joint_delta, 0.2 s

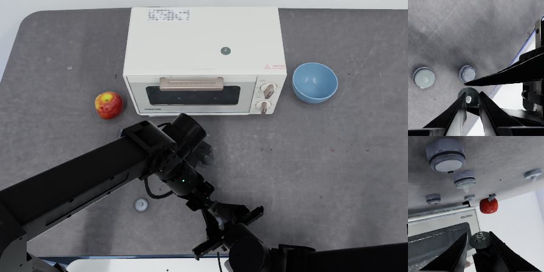R joints 79 89 21 39 36 -148, 173 16 81, 71 57 -42, -52 82 23, 22. L joints -44 96 65 -50 27 1, 182 23 91, -23 -43 -87, -66 -58 47, 14. Camera 5 23 779, 44 0 -90, -2 -100 -1

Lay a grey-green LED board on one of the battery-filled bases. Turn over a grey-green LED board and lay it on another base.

R500500500500500500497 L501504501502494495486
